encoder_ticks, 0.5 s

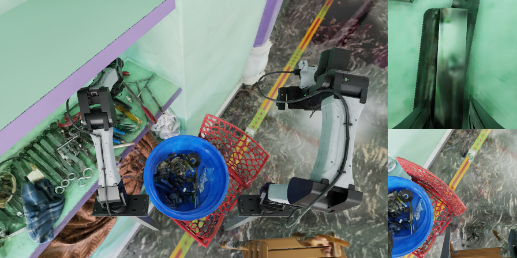R joints -13 76 99 -84 -6 -11, 273 -325 306, 47 0 -88, -1 -100 -1, 98. L joints 7 142 119 -52 -26 -48, 522 418 16, 17 46 -87, 86 -50 -9, 34. Camera -146 6 868, 49 -1 -87, 0 -100 1
1896,2918,3171,1088,1977,1922,98,2129,3665,3397,1462,1752,1501,34

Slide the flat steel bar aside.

1896,2918,3171,1088,1977,1922,98,2035,3562,3267,1396,1664,1271,29
